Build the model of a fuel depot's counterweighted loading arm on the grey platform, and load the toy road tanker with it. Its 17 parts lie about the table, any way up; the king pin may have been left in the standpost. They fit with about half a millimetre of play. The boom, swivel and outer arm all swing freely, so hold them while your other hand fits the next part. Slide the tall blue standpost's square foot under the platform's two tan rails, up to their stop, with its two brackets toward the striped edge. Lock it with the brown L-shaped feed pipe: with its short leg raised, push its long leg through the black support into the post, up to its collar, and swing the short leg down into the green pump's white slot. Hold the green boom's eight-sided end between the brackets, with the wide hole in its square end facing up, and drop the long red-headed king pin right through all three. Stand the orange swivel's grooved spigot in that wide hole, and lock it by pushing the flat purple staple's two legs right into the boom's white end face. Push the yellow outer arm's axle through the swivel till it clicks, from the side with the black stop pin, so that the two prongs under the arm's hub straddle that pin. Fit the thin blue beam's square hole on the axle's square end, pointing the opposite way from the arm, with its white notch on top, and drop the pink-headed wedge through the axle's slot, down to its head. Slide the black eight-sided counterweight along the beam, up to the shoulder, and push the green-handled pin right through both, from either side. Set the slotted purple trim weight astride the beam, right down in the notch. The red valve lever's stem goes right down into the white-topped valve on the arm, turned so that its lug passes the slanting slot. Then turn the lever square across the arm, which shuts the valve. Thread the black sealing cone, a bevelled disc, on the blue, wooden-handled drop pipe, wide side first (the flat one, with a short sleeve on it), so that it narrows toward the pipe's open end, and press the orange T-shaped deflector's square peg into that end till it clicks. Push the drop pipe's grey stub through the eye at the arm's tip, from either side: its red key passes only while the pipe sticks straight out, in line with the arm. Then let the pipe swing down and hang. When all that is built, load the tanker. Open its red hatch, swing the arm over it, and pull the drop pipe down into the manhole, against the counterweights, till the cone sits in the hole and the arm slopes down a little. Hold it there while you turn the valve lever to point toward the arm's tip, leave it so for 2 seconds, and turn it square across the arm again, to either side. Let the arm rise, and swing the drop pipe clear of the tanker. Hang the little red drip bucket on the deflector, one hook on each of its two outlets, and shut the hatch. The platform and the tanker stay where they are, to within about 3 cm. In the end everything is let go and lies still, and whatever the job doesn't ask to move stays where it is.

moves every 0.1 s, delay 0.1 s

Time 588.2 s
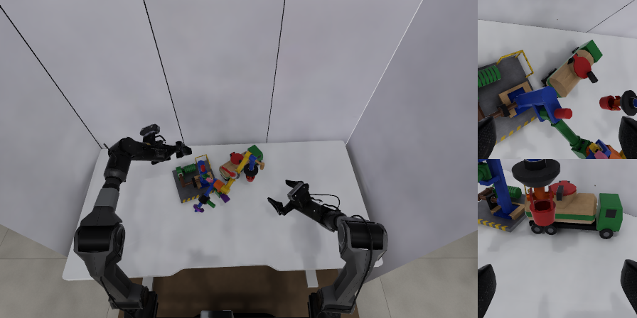C556 R534733373433534566570501571098 L444697390554572544583447486098

done
